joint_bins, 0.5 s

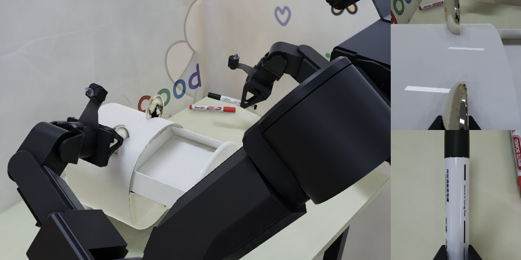R joints -26 18 -14 -66 -18 49 72, 514 -333 94, 41 24 -88, 49 -87 -1, 14. L joints 34 -28 -19 75 62 -67 -60, 468 142 241, 17 -85 -50, -98 -20 0, 17. Camera -187 604 814, 56 -59 -57, -73 -69 0

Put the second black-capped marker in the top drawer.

128 128 127 128 129 128 128 0 128 128 128 128 128 128 128 16
